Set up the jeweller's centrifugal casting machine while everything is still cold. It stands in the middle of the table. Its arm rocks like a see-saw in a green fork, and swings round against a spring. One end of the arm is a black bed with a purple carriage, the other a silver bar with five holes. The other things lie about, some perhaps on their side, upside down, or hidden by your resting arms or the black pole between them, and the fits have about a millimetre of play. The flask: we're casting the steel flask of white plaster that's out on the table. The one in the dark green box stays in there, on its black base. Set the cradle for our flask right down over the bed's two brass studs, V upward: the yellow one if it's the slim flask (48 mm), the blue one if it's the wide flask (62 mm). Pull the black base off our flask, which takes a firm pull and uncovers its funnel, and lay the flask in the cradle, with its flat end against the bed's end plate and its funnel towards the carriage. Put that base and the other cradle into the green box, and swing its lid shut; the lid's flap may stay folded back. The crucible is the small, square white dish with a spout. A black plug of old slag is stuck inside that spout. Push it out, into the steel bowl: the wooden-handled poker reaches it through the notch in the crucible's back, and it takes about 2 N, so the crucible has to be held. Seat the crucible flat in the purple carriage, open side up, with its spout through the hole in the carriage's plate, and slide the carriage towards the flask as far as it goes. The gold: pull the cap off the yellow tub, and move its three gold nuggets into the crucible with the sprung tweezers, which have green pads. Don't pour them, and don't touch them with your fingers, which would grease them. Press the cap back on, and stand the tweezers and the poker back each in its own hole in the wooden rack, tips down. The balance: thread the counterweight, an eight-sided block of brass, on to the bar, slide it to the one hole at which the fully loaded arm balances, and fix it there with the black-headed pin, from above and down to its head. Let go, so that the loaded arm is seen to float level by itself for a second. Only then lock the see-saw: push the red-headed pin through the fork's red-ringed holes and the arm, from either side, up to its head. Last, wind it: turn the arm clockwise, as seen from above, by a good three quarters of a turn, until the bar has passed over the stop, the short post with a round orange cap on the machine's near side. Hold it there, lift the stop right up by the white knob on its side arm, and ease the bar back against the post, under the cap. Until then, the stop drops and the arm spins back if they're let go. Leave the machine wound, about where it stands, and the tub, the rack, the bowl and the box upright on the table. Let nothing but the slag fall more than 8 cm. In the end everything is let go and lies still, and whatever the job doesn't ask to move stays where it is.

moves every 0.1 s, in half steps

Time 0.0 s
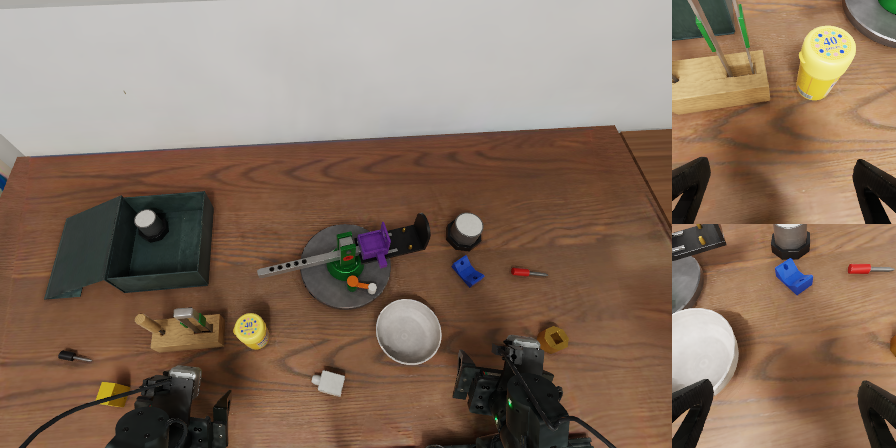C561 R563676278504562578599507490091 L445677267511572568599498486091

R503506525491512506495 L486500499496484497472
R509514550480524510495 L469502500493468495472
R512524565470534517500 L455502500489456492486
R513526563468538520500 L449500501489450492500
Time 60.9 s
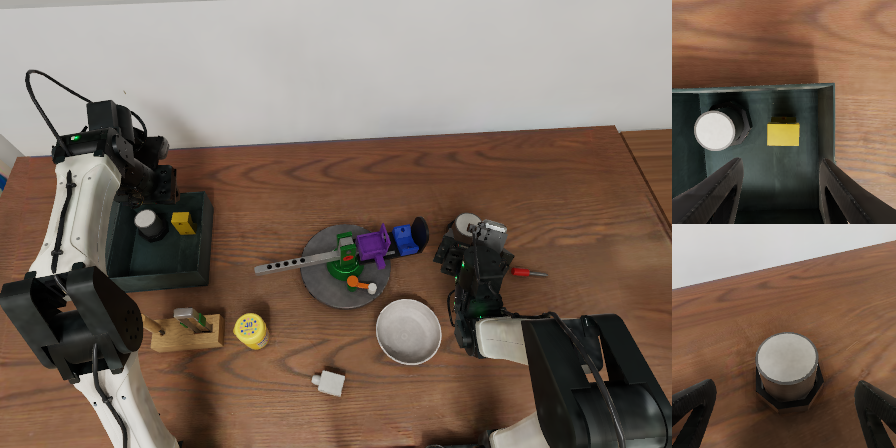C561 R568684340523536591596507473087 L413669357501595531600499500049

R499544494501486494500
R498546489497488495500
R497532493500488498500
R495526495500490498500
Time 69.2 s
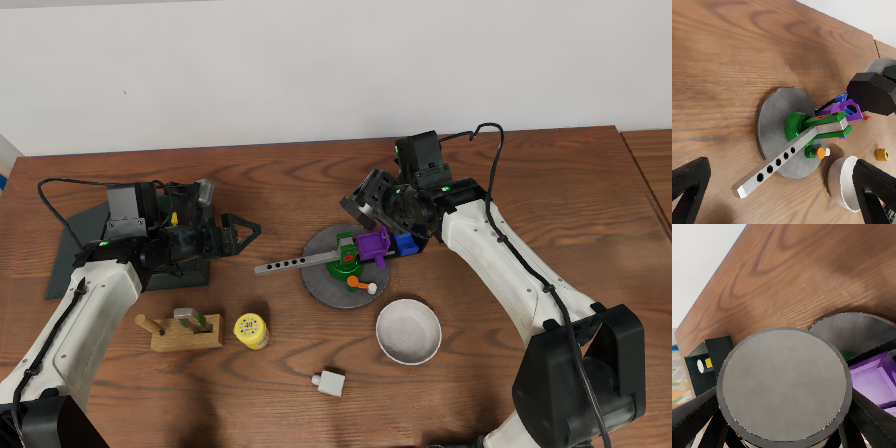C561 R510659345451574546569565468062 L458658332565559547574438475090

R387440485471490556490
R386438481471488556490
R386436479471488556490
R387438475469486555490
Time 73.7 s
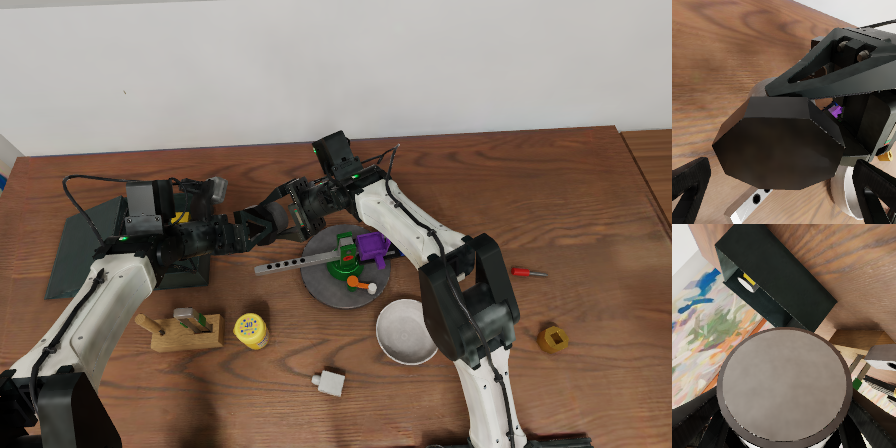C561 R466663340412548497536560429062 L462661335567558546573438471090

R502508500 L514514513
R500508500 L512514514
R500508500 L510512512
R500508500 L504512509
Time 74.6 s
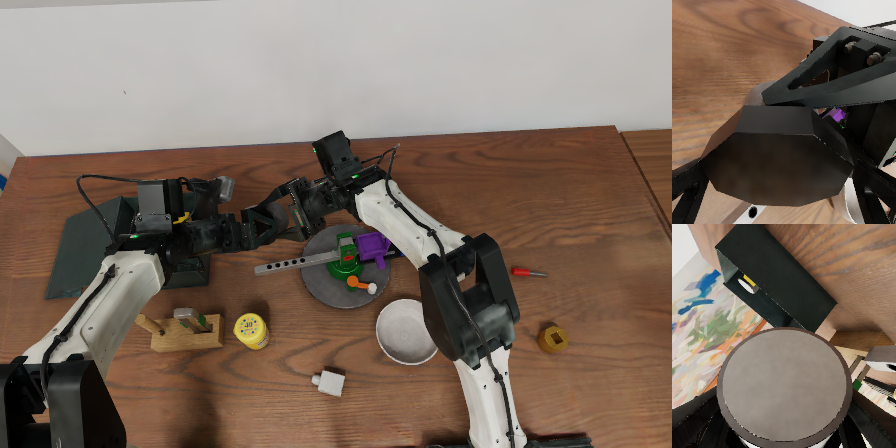C561 R466664340413549497536560429062 L464663337568558546573437472090

R500506498 L499502504
R500506498
R500506498
R500506498
R500506498
R500506500
R500504500
hold
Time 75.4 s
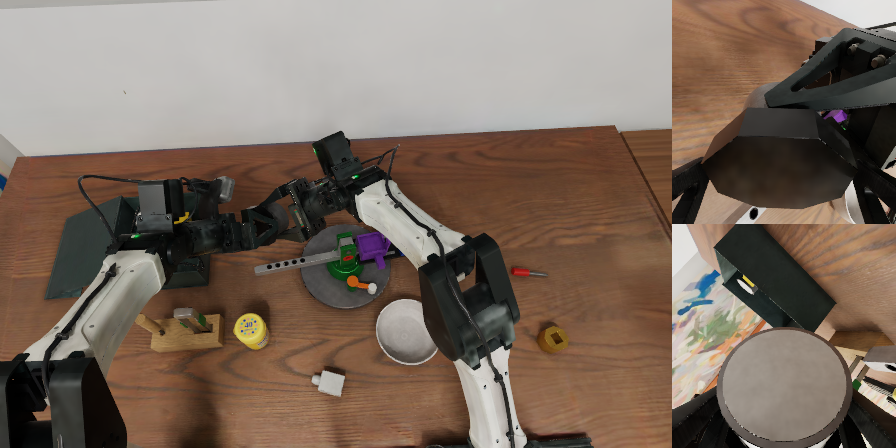C561 R466664340413549497536560428062 L464664337568558546573437473090

L500498502500500500474
L500496502500500500474
L500498502502500500487
L502496502502502500490
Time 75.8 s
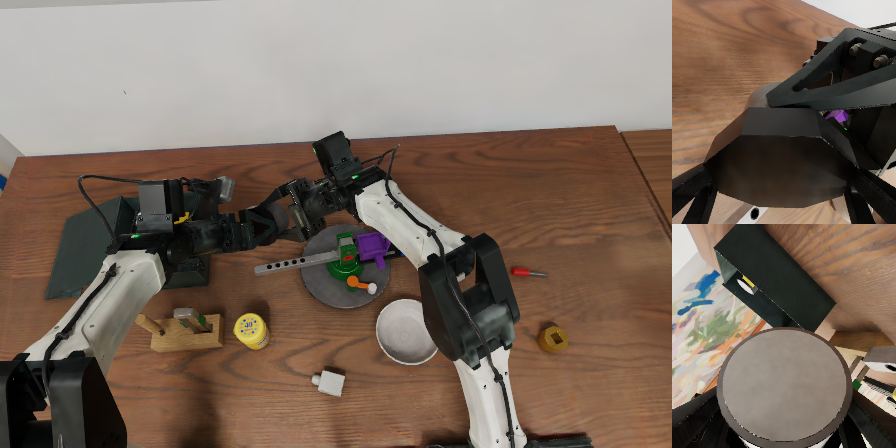C561 R466664340413549497536560429062 L464664337567558546573437473076

L502496500500502500490
L502496502502502500490
L502496500
L502496500
L502496500
L502496500
L502496500
L502496500
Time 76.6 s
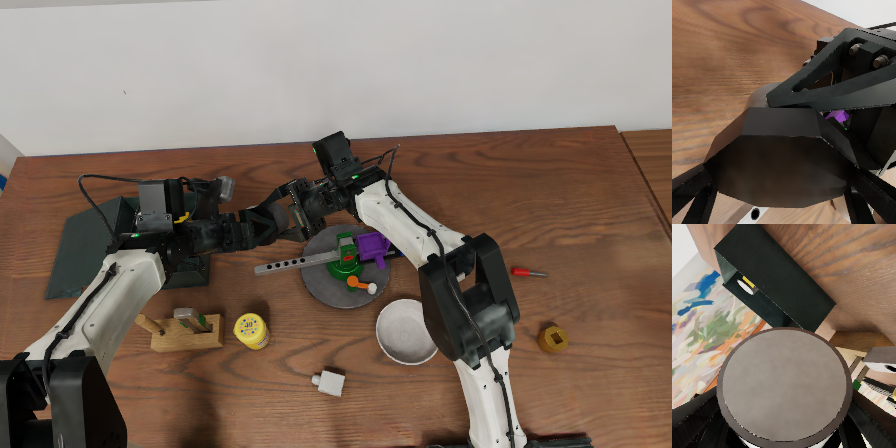C561 R466664340413549497536560429062 L464664337567558546573437472076

L502496500
hold
L502496500
L502496500
L502496500
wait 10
R506504509 L493492495
R513508517 L486488489500498498490
R518510522 L482486486
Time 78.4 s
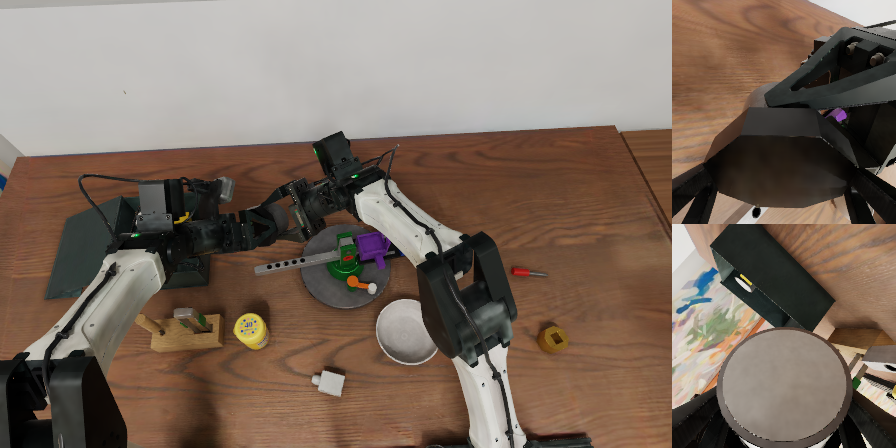C561 R466665340412547494536559428062 L464664337567559545573437473076

R520508524 L481484484
R521510526507504497490 L481480480
R527510531507506495490 L480476478
R532512536507508495490 L478472476
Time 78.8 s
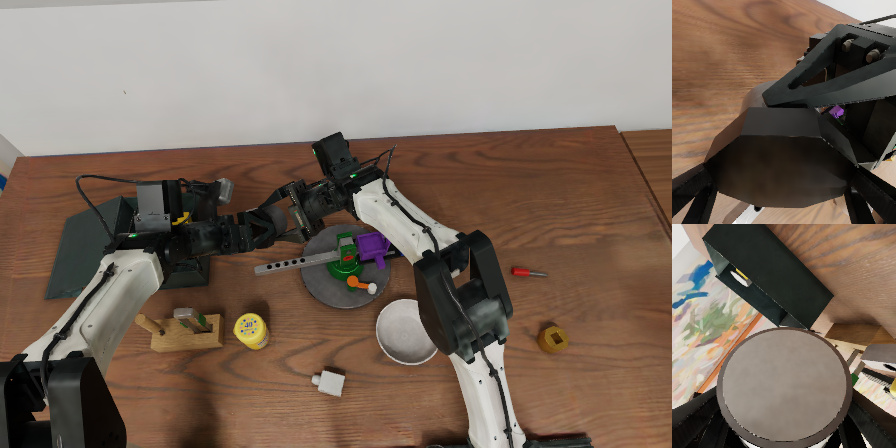C561 R465665339411545491537559428062 L463664336567559544573437473076

R535514543507510493490 L476470475
R540518548508512491490 L476472475
R540520548508512489490 L480478478
R530514536508510489490 L485486483
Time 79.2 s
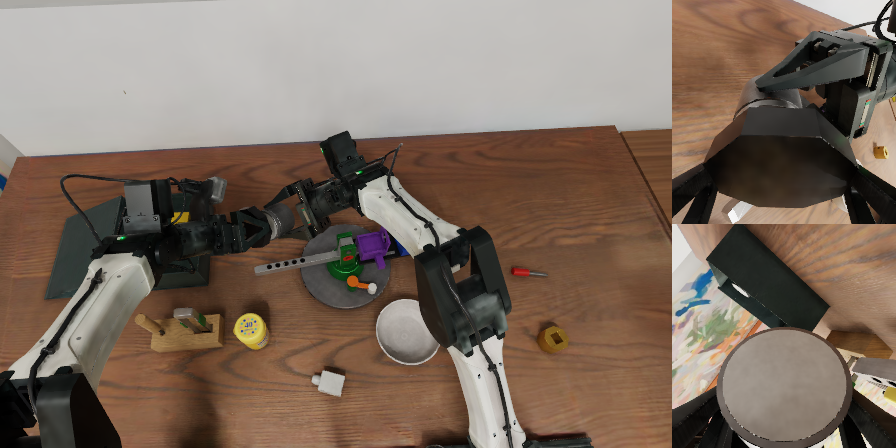C561 R469669342412547492537556426062 L462660334568557546572437470076

R516494523511506496490 L485502485
R509476518513504498490 L482508486496496501490
R507474516512504500490 L482510486496496501490
R509472518512504500490 L482508488496494501490
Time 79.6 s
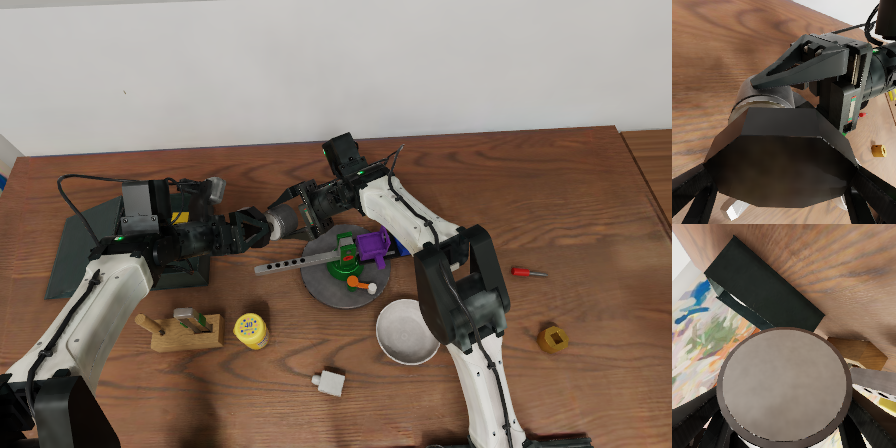C561 R470671343413549493537556426062 L462660334569557546572437470076

R505472515512502500490 L486506489
R504472511510502502490 L492508488
R503474507508502501490 L496514489
R504480503 L497516493
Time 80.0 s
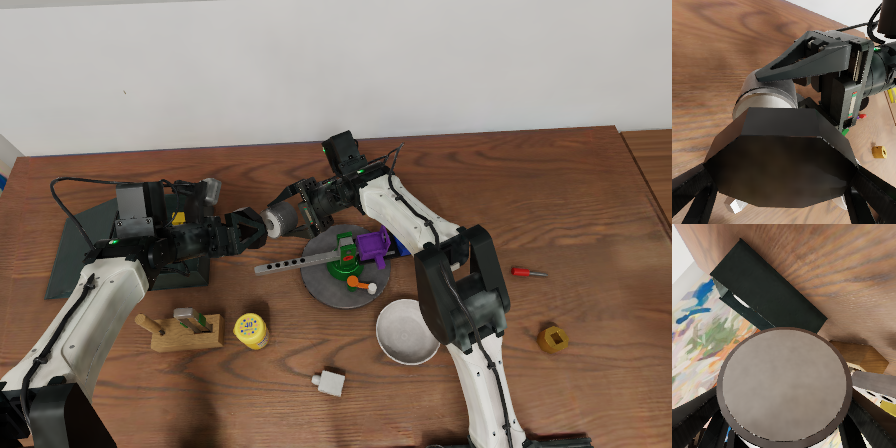C561 R469670344413549495537558427062 L460659333568557546572437471076

R504480503 L499512496
R504480501 L498506500
R502484500 L498504500
R502494498
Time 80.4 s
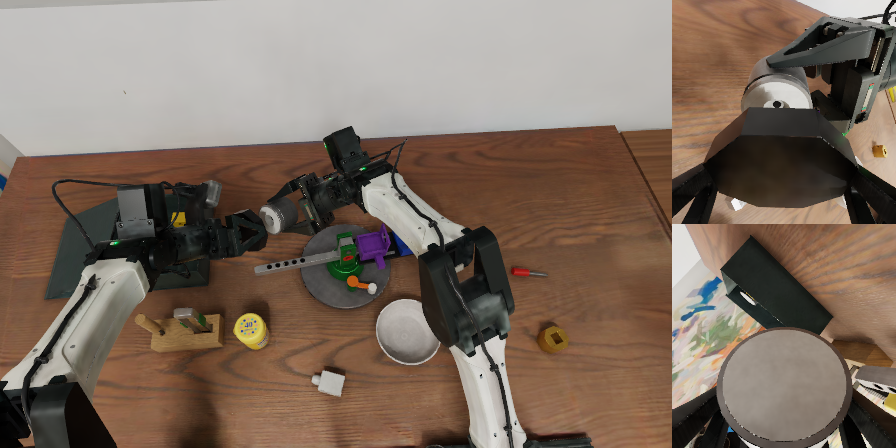C561 R470667345413549497536560429062 L460660333568557546572437472076

hold
R500508498
R500508498
R500508498
R527494495493506493490 L481506503494502509490
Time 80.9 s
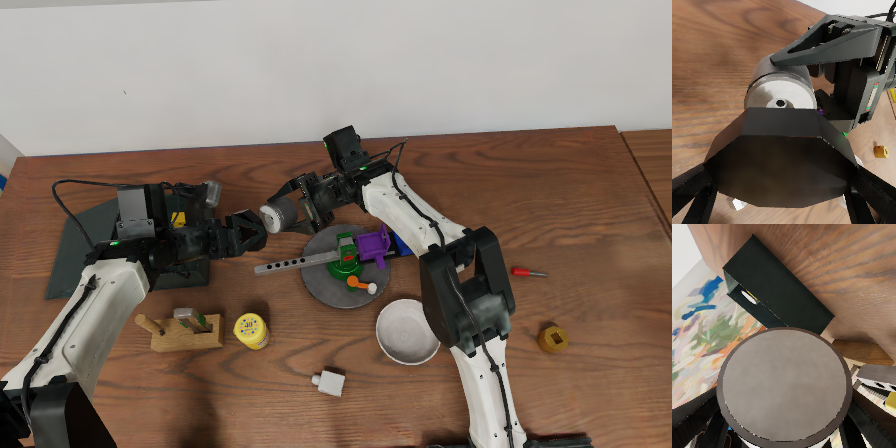C561 R470667345413549497536560428062 L460661332568558545573437474076

R554480494489512484490 L463512503489504516490
R572466495488516479490 L450504519495508526490
R577454500494518478490 L445502532501512529490
R575452502496518477490 L443508530500514533490
